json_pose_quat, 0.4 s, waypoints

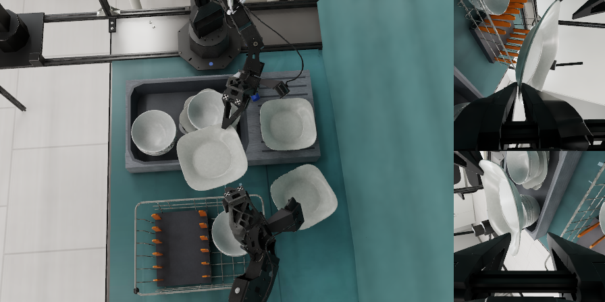R 37 -102 278, -26 73 -63, 22 -59 -78, 42. L 36 87 256, -39 -82 -42, -19 -38 91, 3. Camera 14 -285 1275, 2 29 -96, 100 -6 0
{"right": {"position": [0.037, -0.102, 0.278], "rotation": [0.425, -0.888, -0.159, 0.070], "gripper": 0.042}, "left": {"position": [0.036, 0.087, 0.256], "rotation": [0.524, 0.822, -0.190, -0.115], "gripper": 0.003}}

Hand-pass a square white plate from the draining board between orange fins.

{"right": {"position": [0.030, -0.098, 0.282], "rotation": [0.409, -0.900, -0.142, 0.052]}, "left": {"position": [0.037, 0.085, 0.261], "rotation": [0.529, 0.820, -0.186, -0.116], "gripper": 0.000}}
